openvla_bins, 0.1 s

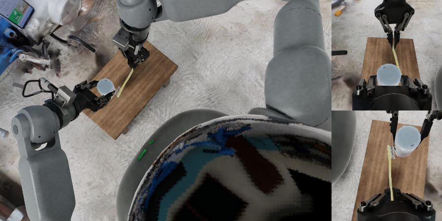R -106 -139 1024, -13 38 92, -86 -50 8, 6. L -186 -72 989, 40 -37 84, 78 62 -11, 49. Camera 1242, 0 -17 -99

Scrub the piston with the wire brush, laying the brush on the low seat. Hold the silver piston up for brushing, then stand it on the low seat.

133 129 134 128 128 128 0 128 128 133 128 128 128 18
